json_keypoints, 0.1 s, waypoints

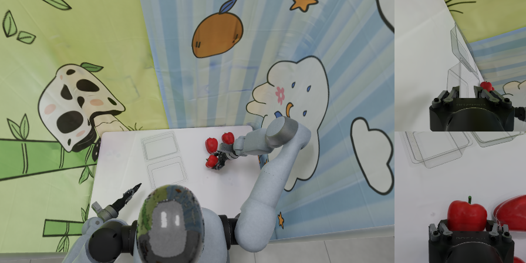R 414 -170 45, 8 45 -89, 98 -18 -1, 71. L 283 250 102, 74 -57 -35, 11 -41 91, 31. Camera -44 -47 1294, 48 -3 -88, -5 -100 0
{"right": {"points": [404.9, -224.5, 151.2, 368.9, -162.2, 44.9, 458.9, -178.3, 44.3]}, "left": {"points": [193.9, 318.7, 143.8, 285.4, 239.4, 124.8, 279.8, 260.2, 78.7]}}

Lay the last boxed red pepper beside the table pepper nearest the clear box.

{"right": {"points": [406.8, -224.3, 148.5, 381.8, -164.2, 41.7, 450.8, -176.3, 41.8]}, "left": {"points": [190.9, 320.0, 151.1, 282.5, 240.4, 132.2, 276.9, 262.1, 85.3]}}
